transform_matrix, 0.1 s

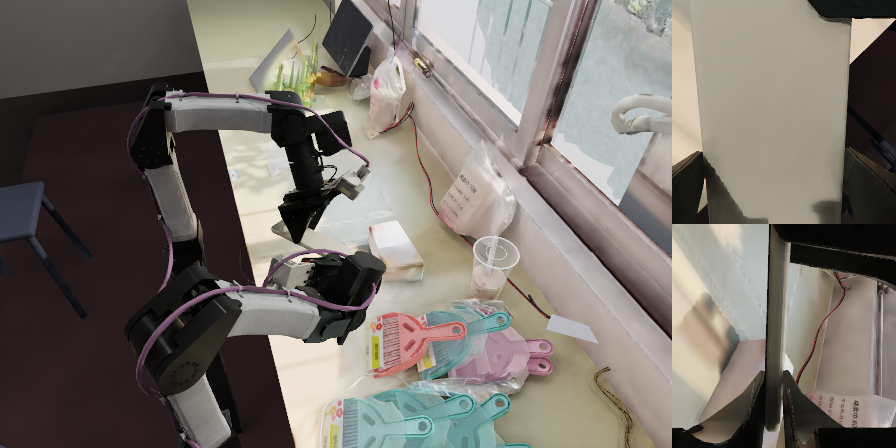R 290 50 165, -6 97 -22, 36 23 91, 9. L 261 127 177, 10 -52 -85, -57 -73 38, 72. Camera 107 -616 903, 20 70 -68, 96 -29 -1
right matrix: -0.932 0.358 -0.061 0.290 0.023 0.226 0.974 0.050 0.362 0.906 -0.219 0.165; gripper: 0.009
left matrix: 0.812 -0.574 0.100 0.261 -0.451 -0.727 -0.518 0.127 0.370 0.376 -0.850 0.177; gripper: 0.072

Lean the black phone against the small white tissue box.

right matrix: -0.932 0.360 -0.028 0.295 0.060 0.231 0.971 0.049 0.356 0.904 -0.237 0.163; gripper: 0.000
left gripper: 0.031
